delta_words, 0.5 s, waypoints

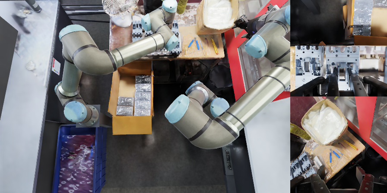R 488 693 524, -2 88 47, 75 33 -58, 65. L 127 947 636, 0 100 0, -100 0 -3, 20. Camera 1109, 0 97 24, 100 0 0

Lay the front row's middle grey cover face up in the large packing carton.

R right 0 ccw 1 close 1 L up 5 away 1 tipaway 0 close 20
